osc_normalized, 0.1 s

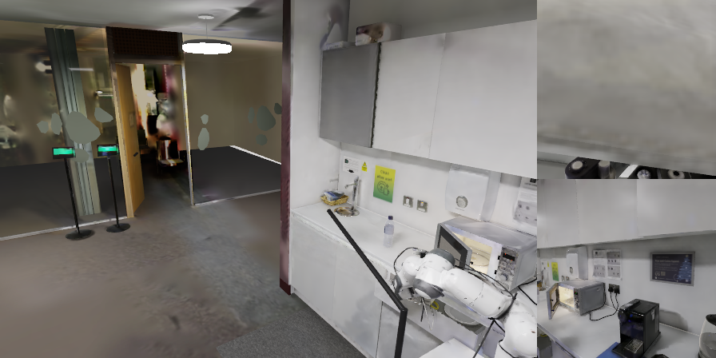R 580 -250 -143, 8 -49 -87, 96 27 -6, 9. Camera -409 1308 1060, 84 -47 -27, -49 -87 0

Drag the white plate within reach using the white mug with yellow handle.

[0.000, 0.000, 0.000, -0.003, -0.001, 0.002, 1.00]
